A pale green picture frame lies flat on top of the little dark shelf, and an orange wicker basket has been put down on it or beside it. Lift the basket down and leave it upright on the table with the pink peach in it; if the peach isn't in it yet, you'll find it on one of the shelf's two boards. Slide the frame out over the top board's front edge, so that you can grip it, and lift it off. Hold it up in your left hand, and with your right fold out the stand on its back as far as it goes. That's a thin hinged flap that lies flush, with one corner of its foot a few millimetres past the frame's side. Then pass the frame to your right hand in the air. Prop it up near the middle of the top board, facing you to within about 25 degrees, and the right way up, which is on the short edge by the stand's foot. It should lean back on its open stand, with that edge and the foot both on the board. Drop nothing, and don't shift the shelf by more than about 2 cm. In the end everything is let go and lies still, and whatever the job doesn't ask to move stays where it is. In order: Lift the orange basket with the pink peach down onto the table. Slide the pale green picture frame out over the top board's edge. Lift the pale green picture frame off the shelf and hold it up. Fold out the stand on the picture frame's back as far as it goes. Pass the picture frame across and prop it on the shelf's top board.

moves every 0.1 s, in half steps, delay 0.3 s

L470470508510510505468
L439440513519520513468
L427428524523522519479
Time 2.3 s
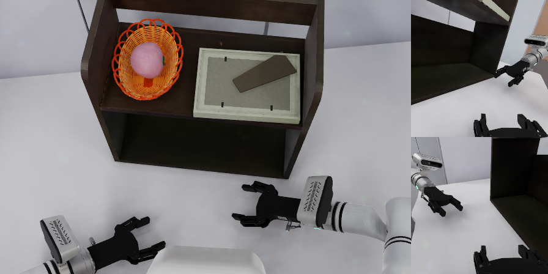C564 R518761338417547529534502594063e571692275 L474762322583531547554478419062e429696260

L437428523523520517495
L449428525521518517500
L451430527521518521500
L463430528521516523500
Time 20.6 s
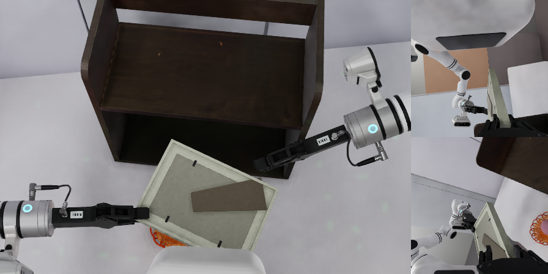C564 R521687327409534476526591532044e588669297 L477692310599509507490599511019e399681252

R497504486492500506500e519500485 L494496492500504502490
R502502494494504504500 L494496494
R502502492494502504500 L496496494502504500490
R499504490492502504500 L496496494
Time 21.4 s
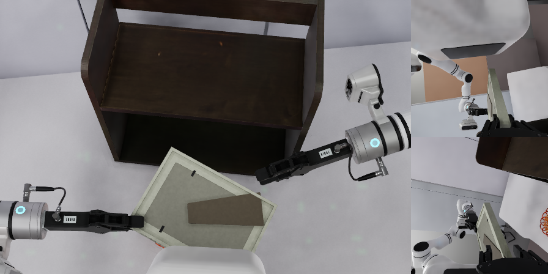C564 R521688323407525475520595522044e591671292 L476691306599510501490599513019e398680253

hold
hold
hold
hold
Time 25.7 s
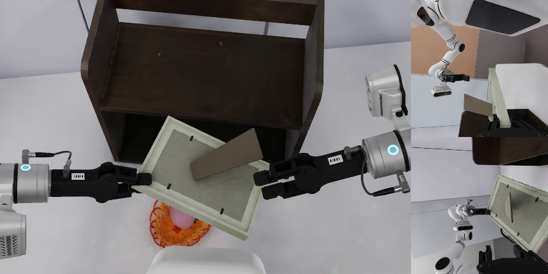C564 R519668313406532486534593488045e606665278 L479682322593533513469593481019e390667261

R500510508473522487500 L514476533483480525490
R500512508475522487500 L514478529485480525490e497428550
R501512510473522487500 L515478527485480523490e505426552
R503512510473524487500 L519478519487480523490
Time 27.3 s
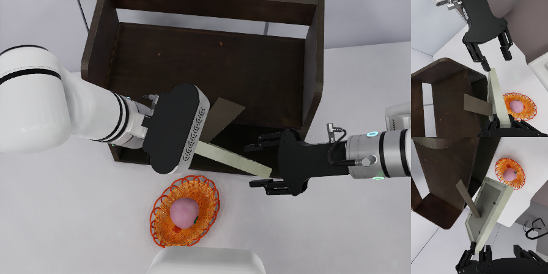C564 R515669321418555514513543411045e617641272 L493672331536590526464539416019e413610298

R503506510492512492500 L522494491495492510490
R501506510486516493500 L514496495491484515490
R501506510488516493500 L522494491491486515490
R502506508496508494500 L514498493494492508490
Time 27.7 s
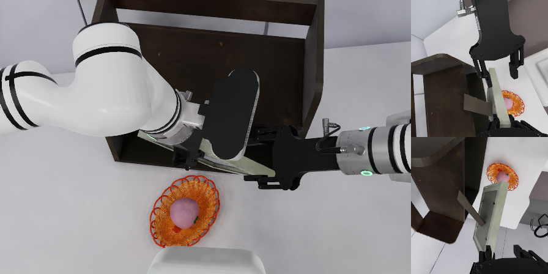C564 R514670323423561519499528404045e617631274 L498670330520596522472527408019e432603302

R504506506496506494500 L510498495496494506490
R502506506492510494500 L508498498496490508490
R502504508492510494500 L512496495495490510490
R502504508494510494500 L512496493495492510490
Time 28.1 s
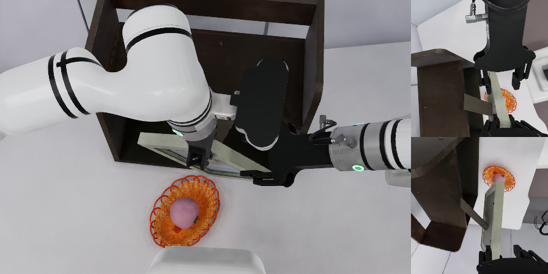C564 R514670324426565520492521403045e616626276 L501670329511598518478521405019e442601302

R502504508492510496500 L510498493494492508490
R504506506496506496500 L508500496496494506490
R504506504e498484498
R504506504e498488498
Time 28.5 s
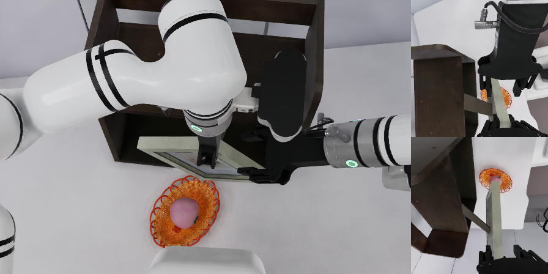C564 R513670325429567521485515402045e615622277 L503669328504599515484515403019e450601301

R504504502
R504504502
R506506502
R504504502
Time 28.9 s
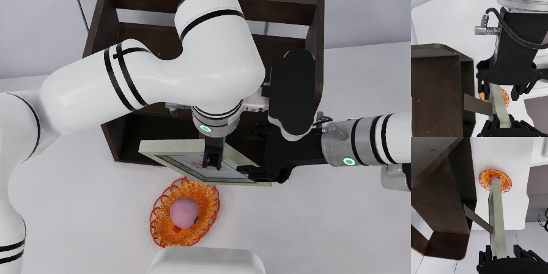C564 R513670326430568522484514402045e615620277 L503669327502599514484514402019e453601301

R504504500
R502502500
hold
hold
hold
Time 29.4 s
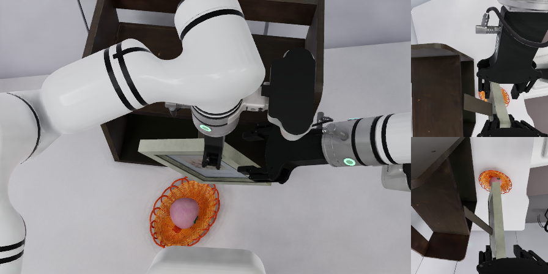C564 R514670326430568522484515402045e614620278 L503669327502599515485515402019e453601301

R488512503
R480520505
R474518503
R482508503
R486506501
R486510503
R486510501500498500500
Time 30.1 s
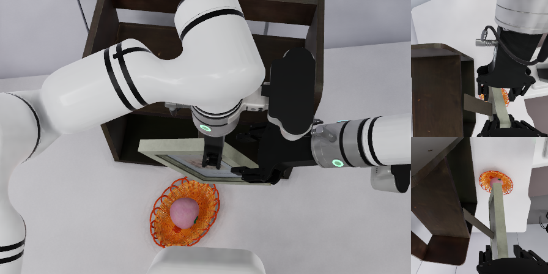C564 R511674327431569522484515402045e613620281 L503669327502599515485515402019e453601301

R486506501
R488506501
R488506501
R488506501
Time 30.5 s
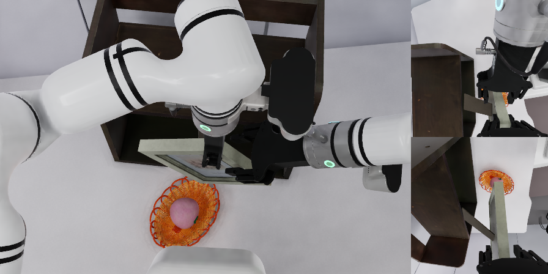C564 R509676328431569522484515402045e612621283 L503669327502599515485515402019e453601301

R490504499
R494502498500498500460
R496500498500498500460
R496500498500500500468
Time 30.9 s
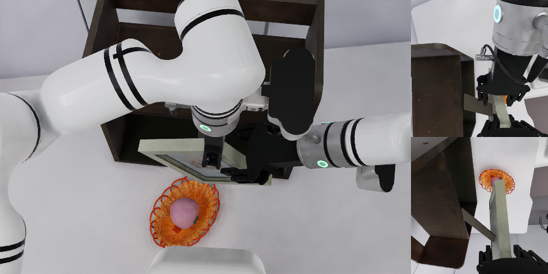C564 R507678328431569522484515402045e612622285 L503669327502599515485515402019e453601301

R498500500500500500481
R498500500500500500481
R498500500500500500481
hold
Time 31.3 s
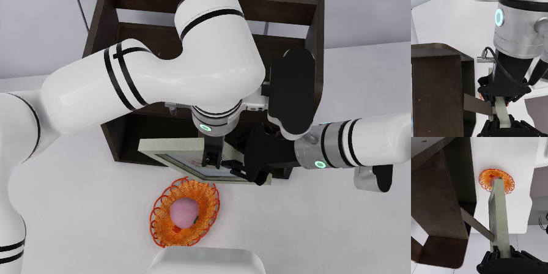C564 R507678328431569522484515402020e611622286 L503669328502599515485515402019e453601301

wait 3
L500500498500500498526
L500500500500500498526
L500500500500500500522
L498500502500500500505
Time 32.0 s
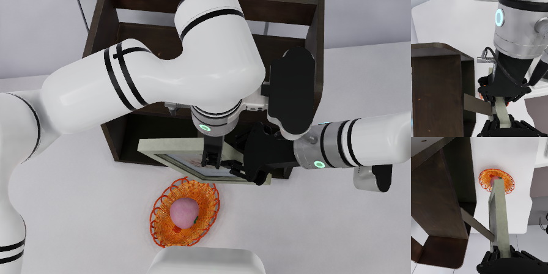C564 R507678328431569522484515402020e611622286 L503669327502599515485515402022e453601301

hold
hold
hold
L500470496
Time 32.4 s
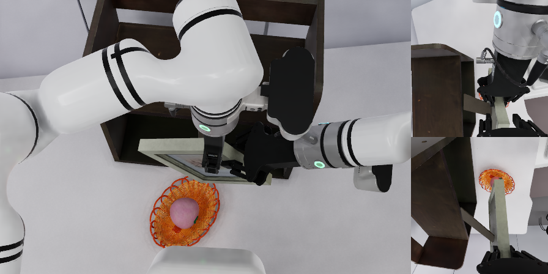C564 R507678328431569522484515402020e611622286 L503669327503599514484515402044e453600300

L500440492
L503424488
L501450490
R503488528495500510490 L504480492
R505476554487502519490 L504494492
R507480554485506519490 L506494492
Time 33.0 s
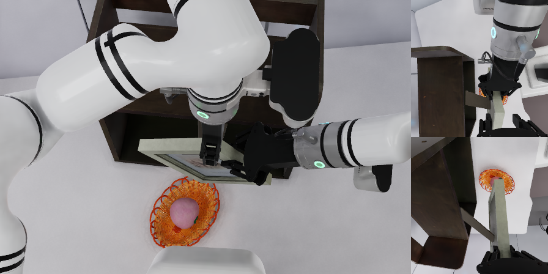C564 R507678328431569522484515402020e611623286 L503658326502599515485515402044e455597297

R502482546485502519490 L504496494
R505478556485502521490 L502498498
R503478552487504519490
R501478548485502519490
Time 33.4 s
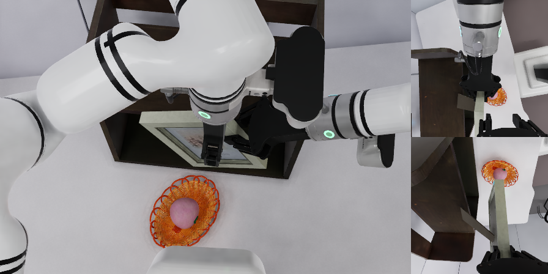C564 R508673339423562517482506402020e610630289 L503657325502599515485515402044e456596297

R501476554485500521490
R501480548487502519490 Le500490492
R499484548487504519490 Le499488490
R501486558487504523490 L502498500
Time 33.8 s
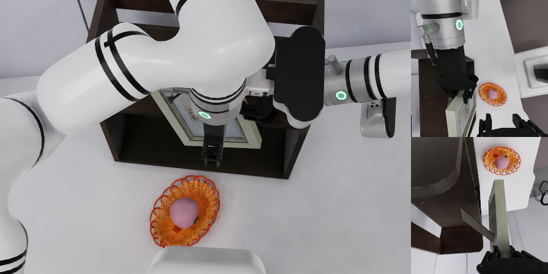C564 R510669352416552514479494402020e606636295 L503657325502599515485515402044e456595296

R501490548489504519490
R498498542489504517490
R499500548491506519490
R499504548491508517490
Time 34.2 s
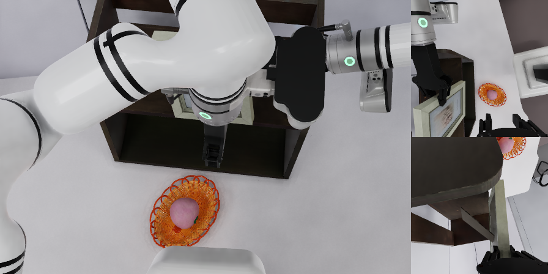C564 R511666363410542514477483404020e599641301 L503657325503599515484515402044e456594295

R496506534493506512490
R497506526495504510490
R499506520494504508490
R497504516496504508490
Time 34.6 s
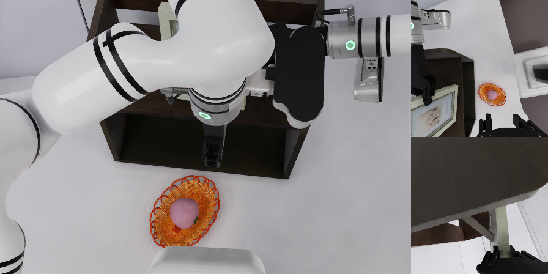C564 R511667373407533517474476407020e593644306 L503657325503599514485515402044e456594295

R497502512498502506490
R499504510498502504490
R498500506498500504490
R498500506498502504490
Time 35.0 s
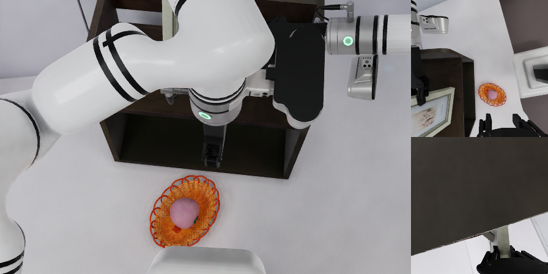C564 R511669377406529520472472408020e590646308 L503657325503599514485515402044e456594295

R498500508 Le502492492
R500502508498502504490 Le502490492
R498500504 L504496498
R498498498
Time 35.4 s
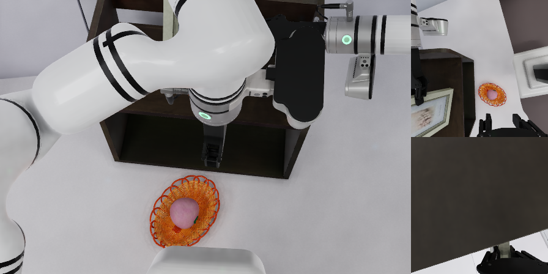C564 R511669379406527521471471409020e588646309 L503657325502599514485515402044e456594295

R500496498
R500498496
R498496496
R498498498
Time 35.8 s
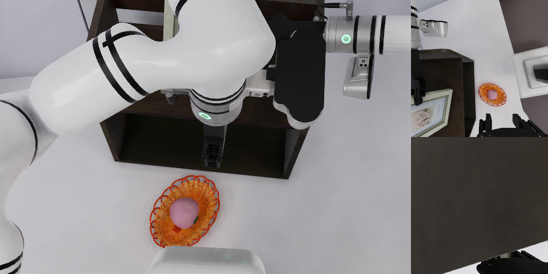C564 R512670380406527522470469410020e587646309 L503657325503599515484515402044e456593294

hold
hold
hold
hold
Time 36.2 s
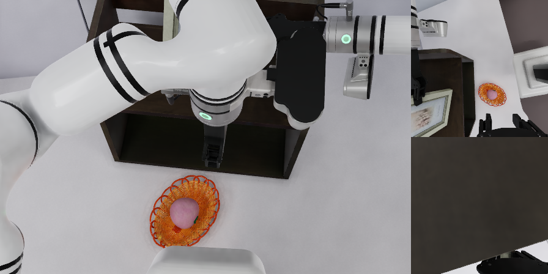C564 R511670380406526522471469409020e587646309 L503657325502599514484515402044e456593294

R500508498
R500516498
R500520498
R502514500
R502512502500500500490
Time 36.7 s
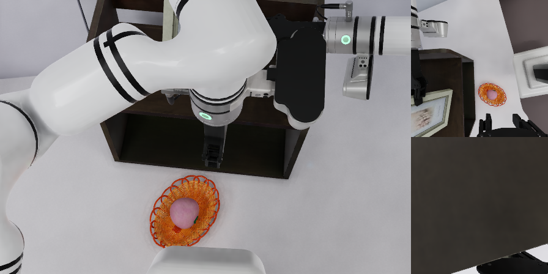C564 R511671380406526521471470409020e586647309 L503657325503599514484515402044e456593294

R502512500
R498514498
R500514498
R500516498
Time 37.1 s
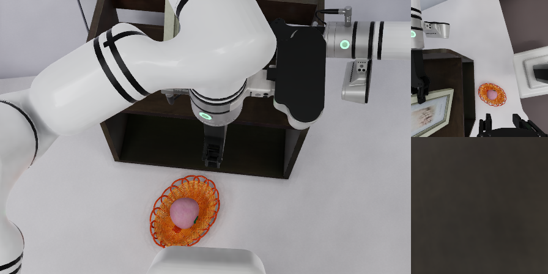C564 R511673380406526521471470409020e586648309 L503657325503599514484515402044e456593294

R502510500
R502506500e490498505
R502504502
R500504500e492496504
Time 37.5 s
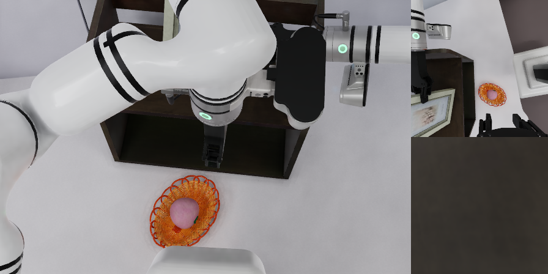C564 R511675379406525521472470409020e585649309 L503657325503599514484515402044e456593294

R500504500
R502504500
R502504500
hold
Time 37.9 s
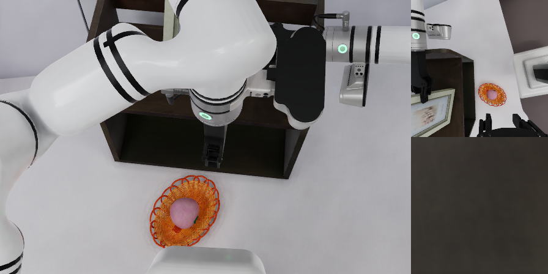C564 R511675379406525521472470409020e585649309 L503657325503599514484515402044e456593294

hold
hold
R502502500500498500540
R502502500500498500540
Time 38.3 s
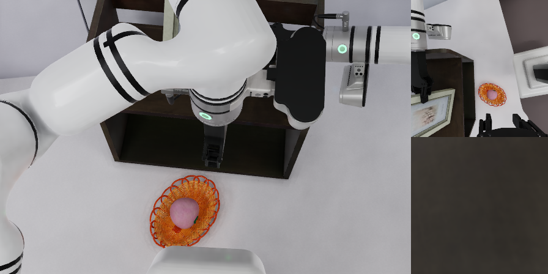C564 R511675379406525521472470409020e585649310 L503657325503599514484515402044e456593294

R496500498500500500536
R496500498500500500516
R504502504
R502498502
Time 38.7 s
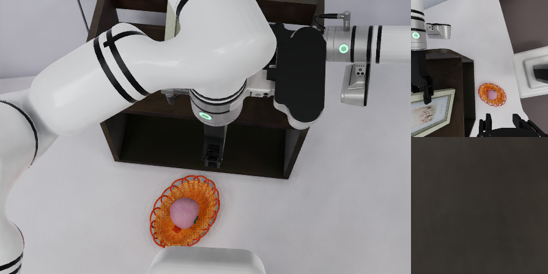C564 R511675379405525520472470409058e584649310 L503657325503599514484515402044e456593294

R498498498
hold
R530492496500504500500
R553484489
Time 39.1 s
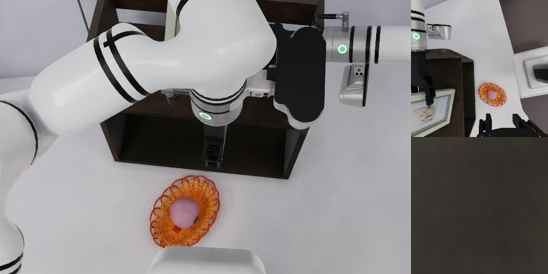C564 R511675379405525520472470409062e585649309 L503657325503599514484515402044e456593294

R568484492500508500500
R542488494e533502478
R529490488
R525490483
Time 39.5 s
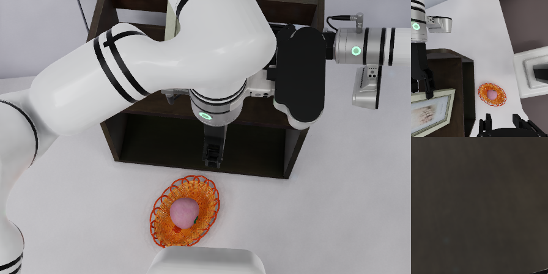C564 R519673377406526523470469410062e590649307 L503657325503599514484515402044e456593294

R527490483
R521490485
R517492489
R514494491
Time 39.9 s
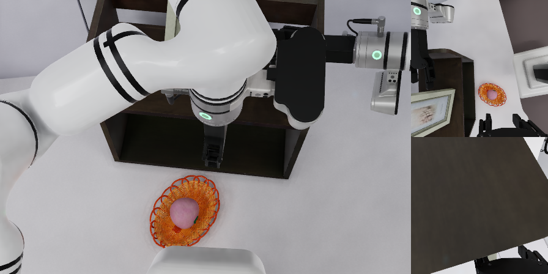C564 R524671375406526524469469410062e595649303 L503657325503599514484515402044e456593294

R512494491
R510494491
R510494493
R510494493
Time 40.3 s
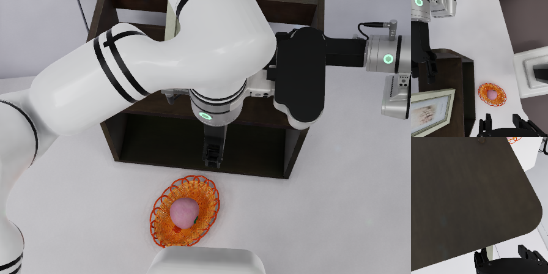C564 R527670373406526524469469410062e598649301 L503657325503599514484515402044e456593294

R508494494
R506494496
R502496498
hold
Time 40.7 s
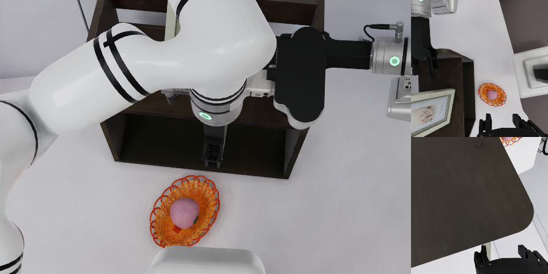C564 R529670371406526524469469410062e599649299 L503657325503599514484515402044e456593294

hold
hold
hold
hold
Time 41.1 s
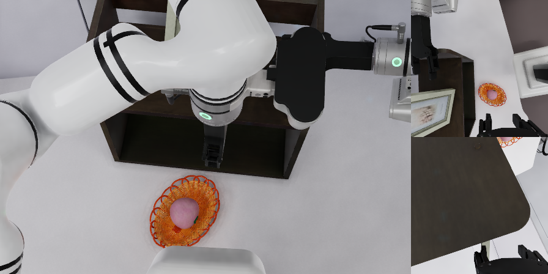C564 R529670371406526524469469410062e600649299 L503657325503599514484515402044e456593294

hold
hold
hold
hold
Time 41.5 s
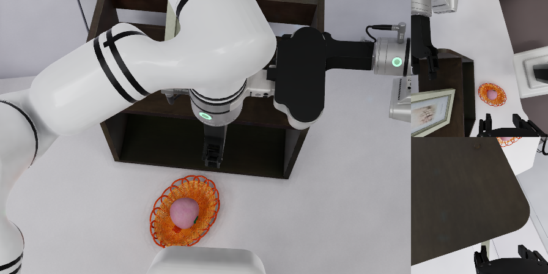C564 R529669371406526524469469410062e600649299 L503657325503599514484515402044e456593294

hold
hold
hold
hold
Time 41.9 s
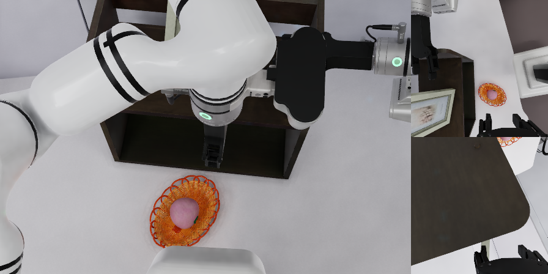C564 R529669371406526524469469410062e600649299 L503657325503599514484515402044e456593294

hold
hold
hold
hold
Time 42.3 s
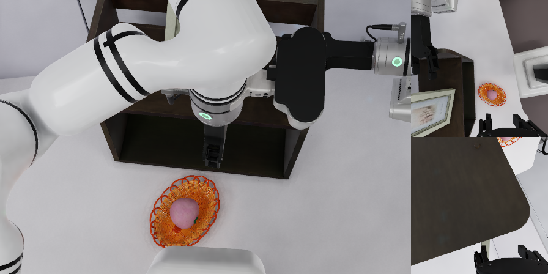C564 R529669371406526524469469410062e600649299 L503657325503599514484515402044e456593294

done
